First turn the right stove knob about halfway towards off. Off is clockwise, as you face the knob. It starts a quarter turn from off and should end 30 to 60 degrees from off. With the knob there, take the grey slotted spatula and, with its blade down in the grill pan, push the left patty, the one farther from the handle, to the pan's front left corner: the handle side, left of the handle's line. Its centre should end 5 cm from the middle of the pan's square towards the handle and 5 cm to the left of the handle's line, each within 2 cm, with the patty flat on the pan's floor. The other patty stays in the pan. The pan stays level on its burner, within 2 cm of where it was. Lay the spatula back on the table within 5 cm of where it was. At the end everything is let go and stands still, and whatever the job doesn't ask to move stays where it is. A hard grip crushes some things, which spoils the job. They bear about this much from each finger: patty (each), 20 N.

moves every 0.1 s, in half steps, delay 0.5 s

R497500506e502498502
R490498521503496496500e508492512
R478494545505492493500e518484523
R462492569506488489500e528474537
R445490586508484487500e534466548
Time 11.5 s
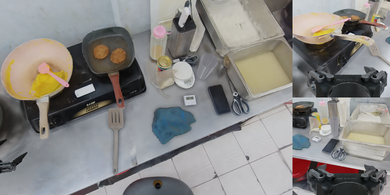C569 R662711295456559568584500554102e650681170 L379711281539559570589496454102e401680158

R426490601511482486500e538462561
R406492612513480486500e540458574
R381492618514476488500e540452586
R358496620515476492500e536450599
R335500614517476495500e530450609
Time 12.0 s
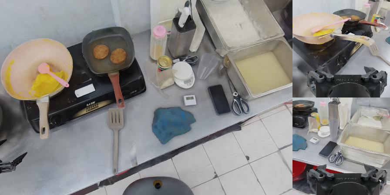C569 R656709308456558568580491559102e655676177 L379711281539559570589496454102e401680158

R313508600514474498500e522452619
R293514585513474504500e514456630
R281520568511476508500e503460636
R275528547508478512500e491466638
R275532525506482513500e481468639
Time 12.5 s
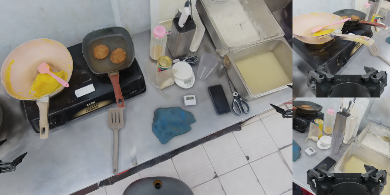C569 R627705339450551569568474568102e663665199 L379711281539559570589496454102e401680158

R280540503501484516500e469476637
R288548482495486517500e457484635
R305558465491490517500e448490629
R320558451489494516500e441496620
R342564441485496514500e435502609
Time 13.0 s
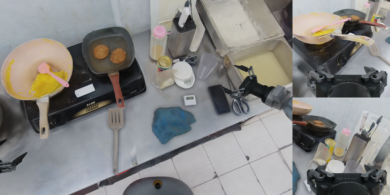C569 R574708357435538565559471576102e663656231 L379711281539559570589496454102e401680158

R359566432484498511500e432508600
R380564429485500508500e430510588
R399562428485500506500e432512576
R418556433485500506500e436512564
R437552439485502504500e445514551
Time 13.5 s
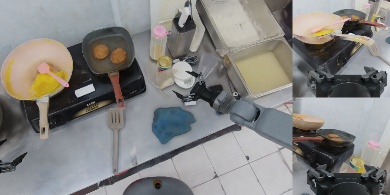C569 R528719351426531560559485579102e651653262 L379711281539559570589496454102e401680158

R452544447488502500500e455512539
R464532459492500501500e465510529
R480518474e479506517
R492510486e491502507
R497504493
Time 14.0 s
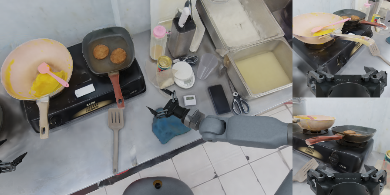C569 R506733337426534559562498579102e636655280 L379711281539559570589496454102e401680158

R499502496
R498502498
R498502498
hold
hold
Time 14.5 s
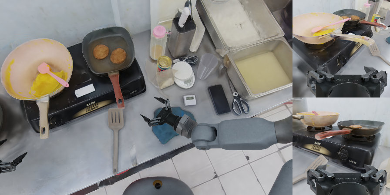C569 R501737332426535558562501578102e629657285 L379711281539559570589496454102e401680158

hold
R475510514496512497461
R453520528494522497461
R446512519498516498471
R451516526498518498490e411502546
R447520536496524497500e392498549
R449512526499516496500
R455512529500512498500
R461518538500512498500
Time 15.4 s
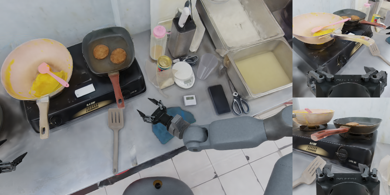C569 R494740335434538564570502571065e620660291 L379711281539559570589496454102e401680158

R466514531500508498500e441502514
R477510529e454494510
R481508529502502500500
R485510528
R491506517
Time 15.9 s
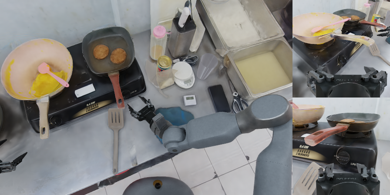C569 R483745342445542573580502560064e602662298 L379711281539559570589496454102e401680158

R491502515
R491504515e481494503
R491504515e481494503
R493502515
R495502515
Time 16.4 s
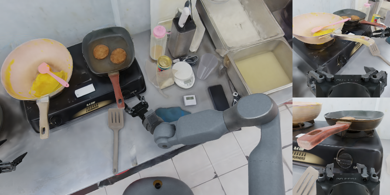C569 R479748348447542574581502558064e593664300 L379711281539559570589496454102e401680158

R496504513
R494506513
R496502510
R499500506500502498467
R500498502500502498467
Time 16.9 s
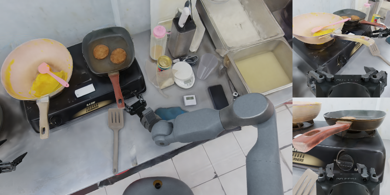C569 R477749350447541574581502558064e591664300 L379711281539559570589496454102e401680158

R498496502500500500476
R501496504500500500485
R501496504500500500484
R501496504500500500484
R499496504
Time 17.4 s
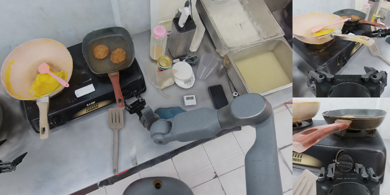C569 R476750351447542574582501558047e589664301 L379711281539559570589496454102e401680158

R499496504
R501496504
R501496504
R499496504
R499498504
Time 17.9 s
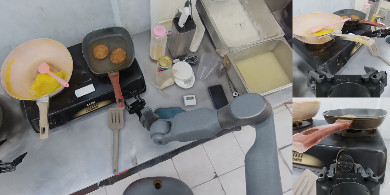C569 R476750351447543574582501558048e590666300 L379711281539559570589496454102e401680158

R499498504
R501498504
R501498504
R499498504
R499498504
R499498504
R499498504
R500498502492508513490
R500498502482514525490
R501498504479514531490
R501498504479514531490
R502498502479516531490e517520493
R502498502477516531490e515516494
R504498503479514529490
R504498503479516531490
R504500503477516531490
R504500503477516531490e515520492
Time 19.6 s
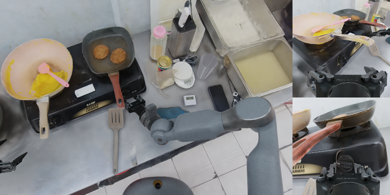C569 R476750351445543572584532544048e596672298 L379711281539559570589496454102e401680158

R504500503487510518490e504502499
R504500503
R504502503
R504502503
R504502503
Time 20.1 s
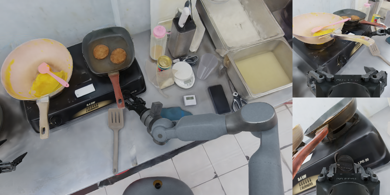C569 R475750351443543570575562523047e600679296 L379711281539559570589496454102e401680158

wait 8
R504500501500500500515 L506478515505504507460
R504500501500500500515 L511454532508508514460
R510496491500500500513 L519440544511514518460e480462513
R512494476498500500505e503470507 L521440544513514518479e480456513
R514488466e505464507 L520446540511514518490
R501490472 L514464525506508511500
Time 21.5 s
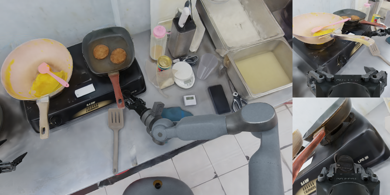C569 R476750352443542571574563522048e601678296 L379710282539559570588497453092e401679159

R510488463500494498500 L522468526506510513500
R526482454503494496500 L531462534509516518500e485472514
R527480450503494496500 L536456537511518518500e483468517
R527482448507490493500 L543464532507518519500
R529478446512486488500 L551468535508522522500
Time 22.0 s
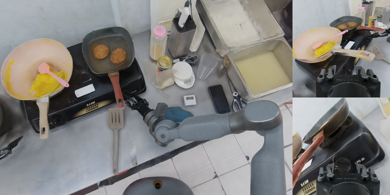C569 R479747350444542572575563521061e603673297 L384697292538558572582514445052e397673162

R526486456508488489500 L546474530507520517500
R521488461510486488500 L547484524505518517500
R525488460515482484500e530478489 L556486526507524521500e486476524
R518494467510486490500e531496487 L549490521504520515500e489474518
R522494467510488490500 L548498516501520516500
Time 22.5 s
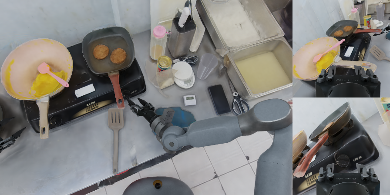C569 R488742341443540572577556529061e609667296 L392688300539559571569532435051e393669167

R525490460515484484500 L557502520505524521500
R518496468508488487500e527492486 L550502515504520515500
R519494469508486487500e538496482 L547510510502520514500
R526484464515484486500 L557516512503524521500
R521490471510488490500 L547512508502518514500
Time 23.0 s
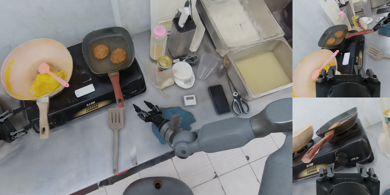C569 R494738335440538570578544544061e615660293 L403685305541562566552543427051e390665173

R523488471508486487500 L546516506502520514500
R536478470513482484500e555472463 L553526509500526522500
R551464476515480484500e574462446 L568532507500530524500
R556460483511482486500 L562534502500530522500
R538468490506488489500 L541524499500520514500
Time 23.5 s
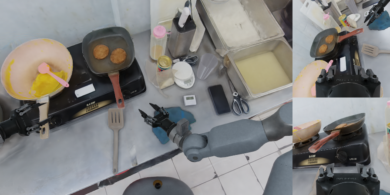C569 R500735329437537568577529556061e623653289 L416688308544567560530551420051e387663180

R535466498503490492500 L541528497500520514500
R540460501501486494500 L543534497501524518500
R537464506501492496500 L543530497500520514500
R537464508501492496500 L537530496500520514500
R542460505499488494500 L539536496499524518500
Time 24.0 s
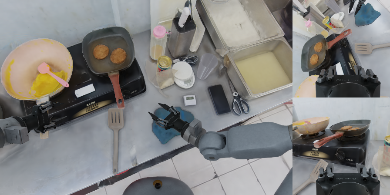C569 R512727327432538563571512569061e636644278 L429694310543575551503555417051e384662187

R538462513501492494500 L537530494500520514500
R538462513503492494500 L534532494500522514500
R543460507501488494500 L534538494499526518500
R540464513501492496500 L532532493498520514500
R540464515501494496500 L530530491500520514500
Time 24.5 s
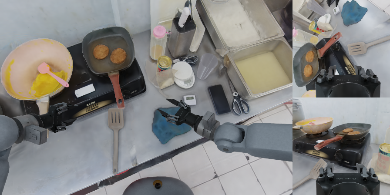C569 R521718328428541556564509576061e646636264 L437702310540581543479554419051e383660193

R543460509501490494500 L530538489499524518500
R536464512503492494500 L530532489498522514500
R538464515501492494500 L526532490500522514500
R545460510499488494500 L524536490499524518500
R540462515503492496500 L526532488498520514500
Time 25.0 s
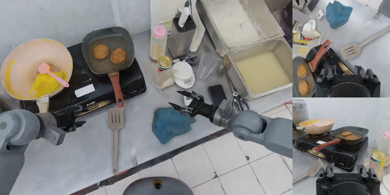C569 R531708331426543551558506581061e653632250 L444709309536586537458550424051e382659201

R519486509 L524532490499522516500
R503504496 L526542488499528520500
R497506493 L533548483498534522500
R495506491 L529548483498534522500
R495506491 L527546482496534522500
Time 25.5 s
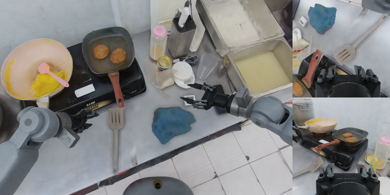C569 R541697335423545546552501586061e657631241 L450717307530591529438542434051e381659210

R495506491 L527546482496534522500e509484556
R497504493 L525544484498532522500e509478554
R497504495 L523542482498532522500
R498502498 L516524487498520512500
L515522486498518510500
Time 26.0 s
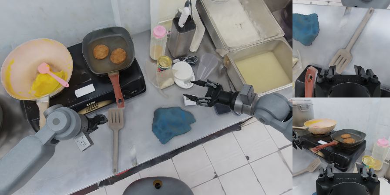C569 R542697336424545546552501586061e657631240 L456728304519596522415527454051e382658221

L512526488500520512500
L517528485500522512500
L508516489499512508500e507484521
L508514491499510506500e507482519
L507512495501512506500
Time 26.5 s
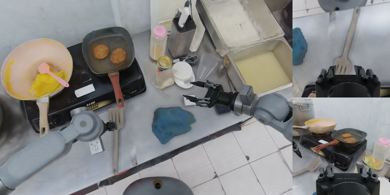C569 R542698335423546545551501586061e657631240 L461736302510598518405514473051e384656232

L510512491499512506500
L509510493499510506500
L505512493499508506500
L505512493499508506500
L505512493499510506500e509482518
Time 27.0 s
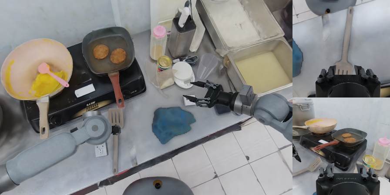C569 R542698335423546545551501586061e657631240 L463741300503598517401506487051e386654239

L505508495499508504500e506478511
hold
hold
hold
hold
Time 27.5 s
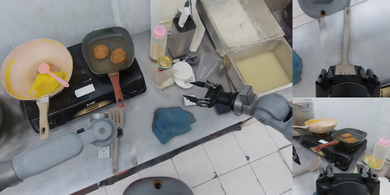C569 R542698335423546545551501586061e657631240 L465743298500599517400502494051e387653242

L498530498512500500500
L494558497522498500500
L498550477508498499500
L499542484506500499495
L498542498512500500495
L496548485508498499500
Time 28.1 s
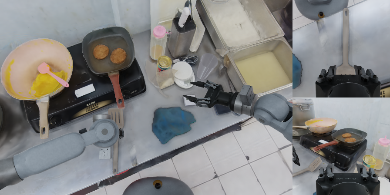C569 R542698335423546545551501586061e657631240 L465745301499597522400500496051e388652243

L498530489e503494507
L497524493502500500500e504488511
L498520500
L498522498
L496514499
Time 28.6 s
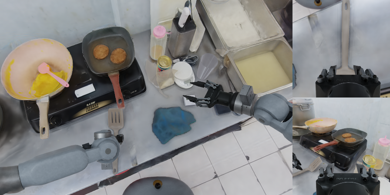C569 R542698335423546545551501586061e657631240 L464757298499594533400501496047e387656241

L498512500
L498514500e506490513
L498516500e508488515
L496512501
L498512502
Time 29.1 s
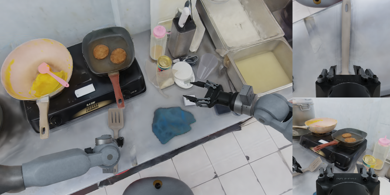C569 R542698335423546545551501586061e657631240 L464762297499594534400501496047e388655243

L498510502
L498506502500498500460
L498504502500498500460
L498502500500500500465
L498502500500500500478
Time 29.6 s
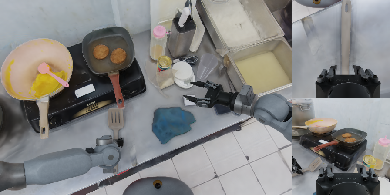C569 R542698335423546545551501586061e657631240 L464765297500594534400501496047e389655245

L498502500500500500477
L498502500500498500477
hold
hold
hold
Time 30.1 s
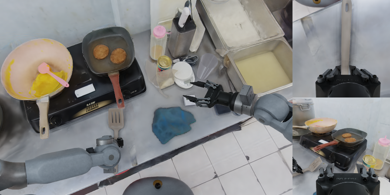C569 R542698335423546545551501586061e657631240 L464766297500594534400501496024e389655246

hold
L498484500
L498466500
L502442500497496495490
L504428501494490489490
L501430504494486485490
L501438504491482482490
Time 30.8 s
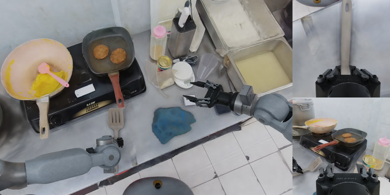C569 R542698335423546545551501586061e657631240 L464765297499594533400501495024e388654244

L499444504489480480490
L496444511491480480490
L494446511493480481490
L495444515493480481490
L494438523494478477490
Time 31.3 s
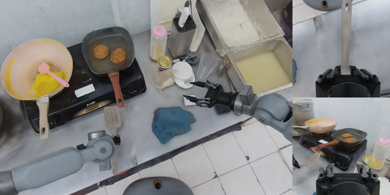C569 R542698335423546545551501586061e657631240 L464752294506597525402510484024e385652234

L492430533496476473490
L489428543499472471490
L488430549501472472490
L487434555503472472490
L486436558503472472490
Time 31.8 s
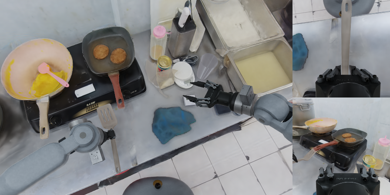C569 R542698335423546545551501586061e657631240 L464738296520596518410526465024e382654223

L485438562503472472490
L483440566505472472490
L486444569505470472490
L489446567505470472490
L493446568505472470490
